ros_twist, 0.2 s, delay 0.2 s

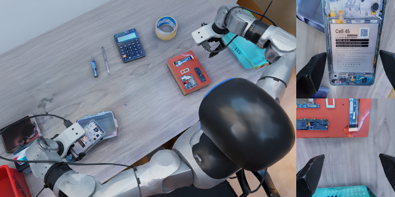R 291 -249 97, 3 21 -98, 99 -14 0, 82. L 228 347 65, 0 -25 -97, -98 -22 5, 74. Camera 47 167 791, 26 -16 -95, -54 -84 0

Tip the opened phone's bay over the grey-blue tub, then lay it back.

right_twist: {linear: {x: 0.000, y: 0.000, z: 0.000}, angular: {x: 0.00, y: 0.00, z: 0.00}}
right_gripper: {position: 0.082}
left_twist: {linear: {x: 0.000, y: 0.002, z: 0.000}, angular: {x: -0.02, y: 0.02, z: -0.02}}
left_gripper: {position: 0.056}
